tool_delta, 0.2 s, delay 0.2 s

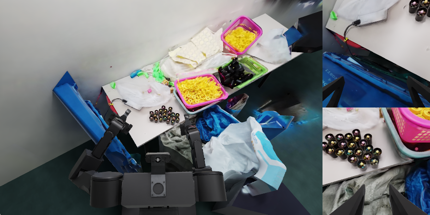R 161 1169 573, -20 66 72, 96 0 26, 37. L -243 1110 561, -2 81 58, 80 36 -48, 99. Camera 1301, 1 86 52, 100 -1 0

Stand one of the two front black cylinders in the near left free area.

R486473560508483492501 L502500498
